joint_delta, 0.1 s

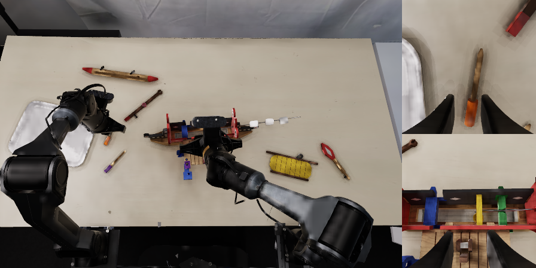R joints 56 94 -59 -41 40 80, 287 -31 146, 61 9 -79, 11 -99 -3, 30. L joints -1 109 -65 0 48 13, 347 294 42, 5 0 -100, -23 -97 -1, 21. Camera 7 2 933, 34 -2 -94, 0 -100 2

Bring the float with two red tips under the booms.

R454439486634522330501 L505504457471510443505
